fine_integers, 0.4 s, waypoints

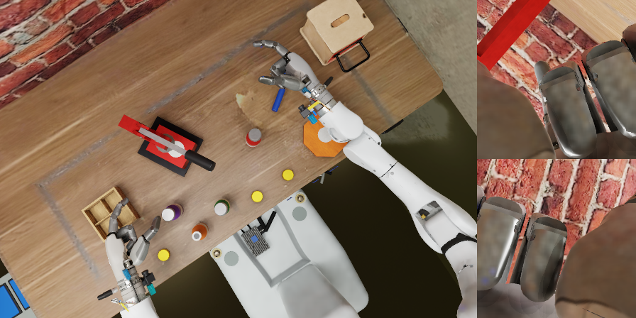R 664 -217 196, 47 88 8, -83 41 37, 95, tips -79 -107 231, -80 -222 230, -33 -144 134, -12 -146 130, 7 -153 122. L 515 229 168, 38 -85 -36, 85 48 -23, 83, tips -66 117 219, -68 217 219, -24 149 122, -4 151 119, 16 156 110. Camera 450 -7 979, 6 -5 -100, -55 -83 1
66403,-21730,19597,-5519,15125,11668,9500,-7908,-10741,23071,-8023,-22179,23037,-3322,-14360,13384,-1248,-14607,13020,681,-15279,12204,51454,22869,16837,9003,18525,-9045,8308,-6591,11737,21897,-6845,21731,21886,-2436,14854,12172,-356,15076,11853,1596,15617,11009

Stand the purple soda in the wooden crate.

66403,-21730,19597,-5519,15125,11668,9500,-7908,-10741,23071,-8023,-22179,23037,-3322,-14360,13384,-1248,-14607,13020,681,-15279,12203,46054,22979,16020,11435,20869,-6291,7716,-6493,12016,21943,-6706,21404,21960,-2436,14854,12172,-356,15076,11853,1596,15617,11009
